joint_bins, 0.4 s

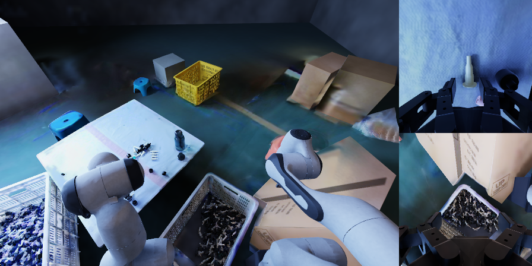R joints 1 -42 1 -154 -1 112 44, 326 -299 311, 0 -3 -100, -100 -5 0, 85. L joints 9 16 20 -149 -19 163 38, 358 537 25, -1 0 -100, -59 -81 1, 36. Camera -89 80 1114, 67 -1 -74, -2 -100 -1

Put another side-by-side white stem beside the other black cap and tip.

128 128 128 128 128 128 128 255 106 107 147 131 159 106 84 110
